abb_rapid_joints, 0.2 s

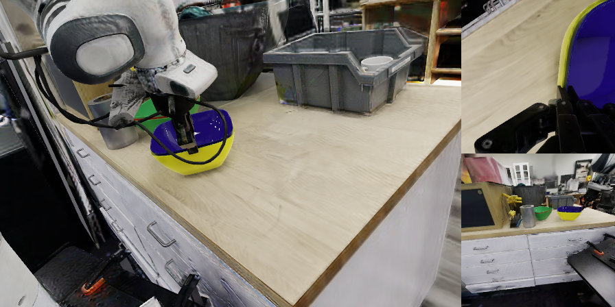R joints -4 -22 -4 -165 28 155 19, 393 -35 91, 25 19 -95, 76 57 32, 4. Camera -14 -418 356, 72 51 -48, 47 -86 -20
MoveAbsJ [-4.4,-21.9,-4.2,-165.2,28.0,154.9,18.9], vmax, fine, tool0;
g_MoveTo 4.1;

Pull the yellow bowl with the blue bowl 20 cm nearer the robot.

MoveAbsJ [-4.4,-21.9,-4.2,-165.2,28.0,154.9,18.8], vmax, fine, tool0;
g_MoveTo 0.3;
